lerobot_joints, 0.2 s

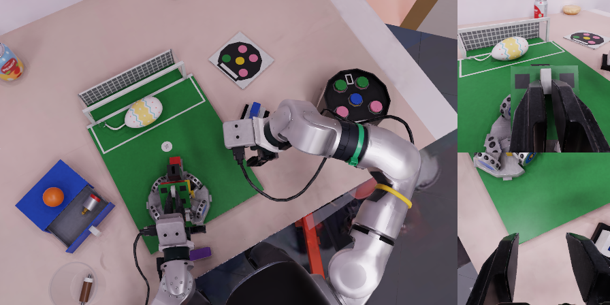R joints -97 -76 69 -11 59 66 52, 292 -132 146, 17 38 -91, 90 -43 -1, 41. L joints -15 41 -34 -42 -43 24 34, 301 39 113, 90 -41 -15, -42 -91 1, 8. Camera 93 36 915, 27 -17 -95, -52 -85 0
{"right_j1.pos": -97.0, "right_j2.pos": -75.5, "right_j3.pos": 68.5, "right_j4.pos": -10.5, "right_j5.pos": 59.2, "right_j6.pos": 66.5, "right_j7.pos": 52.1, "right_grip.pos": 49, "left_j1.pos": -14.9, "left_j2.pos": 41.5, "left_j3.pos": -34.4, "left_j4.pos": -42.2, "left_j5.pos": -43.0, "left_j6.pos": 23.7, "left_j7.pos": 33.6, "left_grip.pos": 10}

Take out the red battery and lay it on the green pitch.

{"right_j1.pos": -97.0, "right_j2.pos": -75.5, "right_j3.pos": 68.5, "right_j4.pos": -10.5, "right_j5.pos": 59.2, "right_j6.pos": 66.5, "right_j7.pos": 52.1, "right_grip.pos": 49, "left_j1.pos": -7.4, "left_j2.pos": 42.8, "left_j3.pos": -36.7, "left_j4.pos": -40.9, "left_j5.pos": -32.0, "left_j6.pos": 11.1, "left_j7.pos": 28.9, "left_grip.pos": 6}
